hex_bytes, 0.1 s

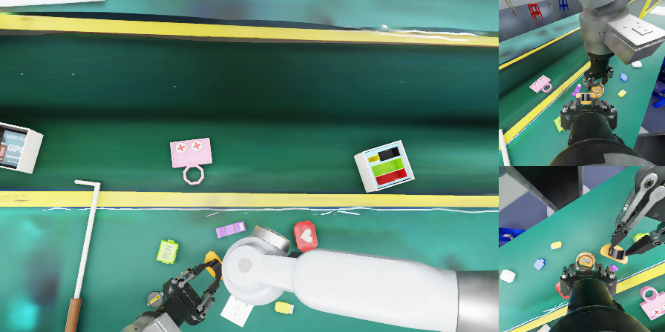R 62 830 -103, 5 100 -8, -88 8 47, 61. L -26 769 -110, 47 79 40, 64 1 -77, 33. Camera 868, 6 99 13, 100 -6 0

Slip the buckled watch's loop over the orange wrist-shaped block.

7FD800828800800800CD9800800800800800800FFF
